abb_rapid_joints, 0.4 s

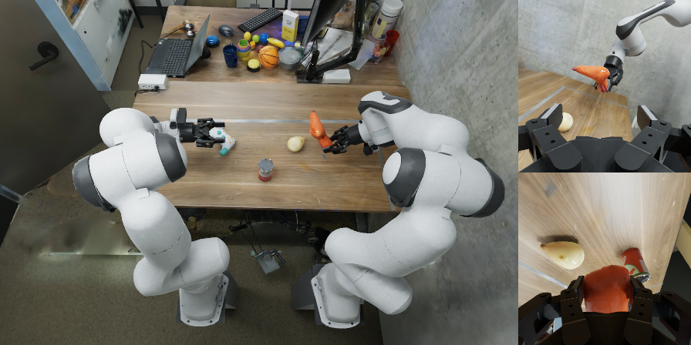R joints -48 12 34 -131 47 123 20, 510 -232 186, 8 70 -71, -94 28 18, 47. L joints 18 14 4 -129 -74 83 84, 494 183 289, 10 -99 -8, -96 -12 27, 85. Camera -125 44 1156, 46 0 -89, 1 -100 1
T_ROB_R: MoveAbsJ [-48.2,12.0,34.5,-130.9,46.9,123.1,19.7], vmax, fine, tool0;
T_ROB_R: g_MoveTo 47.2;
T_ROB_L: MoveAbsJ [18.3,14.1,4.2,-129.0,-74.1,83.3,84.2], vmax, fine, tool0;
T_ROB_L: g_MoveTo 84.8;

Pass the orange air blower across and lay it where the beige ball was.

T_ROB_R: MoveAbsJ [-46.0,12.7,30.5,-128.6,33.6,128.5,27.4], vmax, fine, tool0;
T_ROB_R: g_MoveTo 7.2;
T_ROB_L: MoveAbsJ [18.3,14.1,4.2,-129.0,-74.1,83.2,84.2], vmax, fine, tool0;
T_ROB_L: g_MoveTo 84.7;
